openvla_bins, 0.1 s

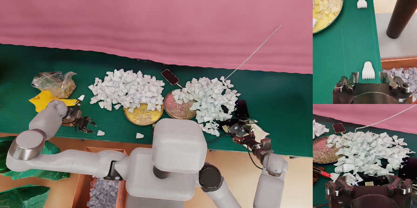R 486 159 1120, -26 -42 87, 95 -27 15, 88. L -405 165 1204, 41 47 78, -15 88 -46, 45. Camera 1236, 2 -46 -89

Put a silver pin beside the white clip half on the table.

128 128 128 128 128 128 255 127 127 128 129 126 131 131
